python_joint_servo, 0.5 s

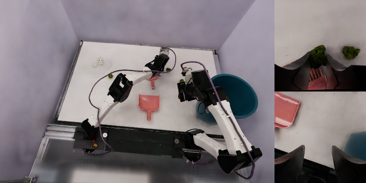R joints 21 60 65 -61 0 0, 220 -220 209, 53 21 -82, 36 -93 0, 51. L joints -44 150 128 -12 -25 -15, 538 -102 55, 84 -20 -51, -24 -97 -2, 25. Camera -161 19 947, 46 3 -89, 8 -100 1
right.servo_j([0.365, 1.040, 1.130, -1.057, -0.009, -0.005])
right.gripper.move(0.051)
left.servo_j([-0.760, 2.620, 2.236, -0.207, -0.436, -0.263])
left.gripper.move(0.025)

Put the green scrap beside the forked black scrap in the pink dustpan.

right.servo_j([0.399, 1.079, 1.124, -1.011, 0.075, 0.107])
right.gripper.move(0.077)
left.servo_j([-0.813, 2.383, 2.074, -0.560, -0.438, -0.541])
left.gripper.move(0.023)
